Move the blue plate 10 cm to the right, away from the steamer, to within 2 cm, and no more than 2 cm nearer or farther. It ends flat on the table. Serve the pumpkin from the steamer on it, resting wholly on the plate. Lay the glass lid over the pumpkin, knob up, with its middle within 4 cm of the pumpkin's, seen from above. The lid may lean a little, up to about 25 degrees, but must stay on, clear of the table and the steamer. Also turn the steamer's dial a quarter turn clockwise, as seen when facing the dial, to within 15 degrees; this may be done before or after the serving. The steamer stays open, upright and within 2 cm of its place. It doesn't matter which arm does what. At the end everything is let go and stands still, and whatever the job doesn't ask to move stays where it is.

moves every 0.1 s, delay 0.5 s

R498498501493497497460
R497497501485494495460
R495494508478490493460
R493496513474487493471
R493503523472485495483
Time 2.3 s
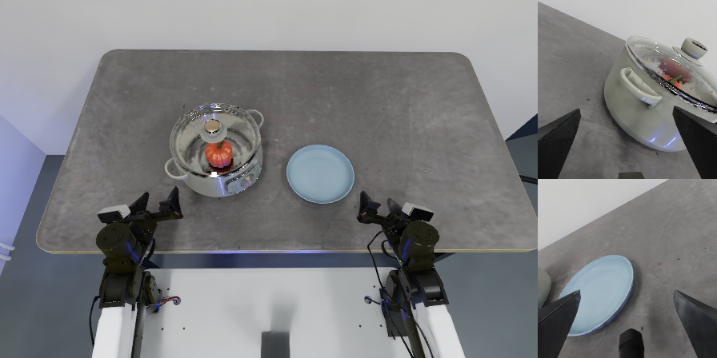C563 R570685334479533592588547503088 L436680331514523596590457497088

R495510530471484498494
R497521535472484501500
R498527537475485504500
R500527529480488505500
R500523522485491505500
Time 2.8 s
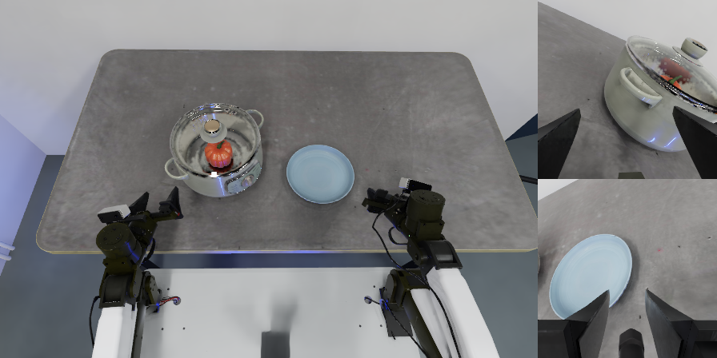C563 R568684339473566571592539499028 L436680331514523596590457497088

R499512510492494504500
R498504502497497502500
R499500499
hold
hold
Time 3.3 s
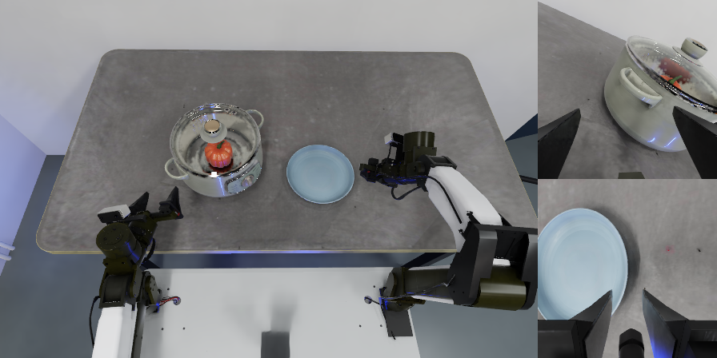C563 R568694354462585537591541501027 L436680331514523596590457497088

hold
hold
hold
hold
hold
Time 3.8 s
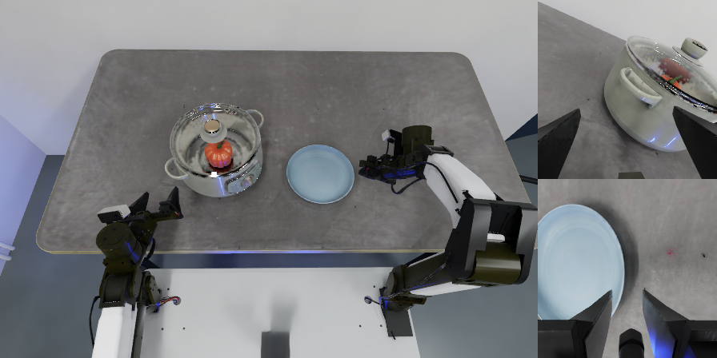C563 R568696356460586532591542502027 L436680331514523596590457497088

R495508506
R492515510
R493514510
R494512507
R495512506
R495513505500501500500
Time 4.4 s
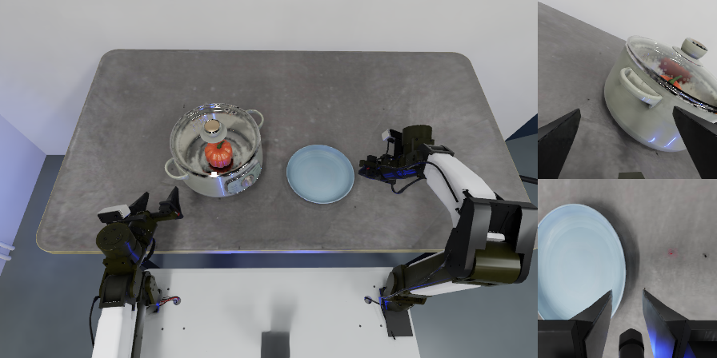C563 R568697356459586531590543502027 L436680331514523596590457497088

R498509503
R498507502
R497507502
R497509502
R498509502
